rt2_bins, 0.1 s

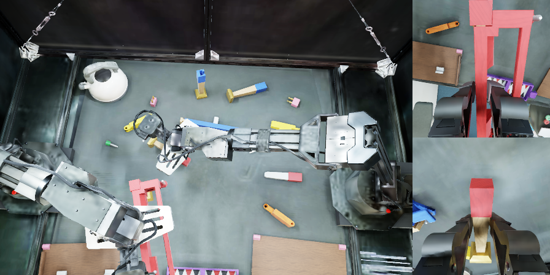R 84 81 50, 14 27 -95, -89 46 0, 19. L -134 113 246, 0 -2 -100, 26 -97 2, 14. Camera -184 -12 924, 35 0 -94, 4 -100 1

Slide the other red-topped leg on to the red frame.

0 128 128 128 128 128 128 255 128 126 126 128 128 142 255
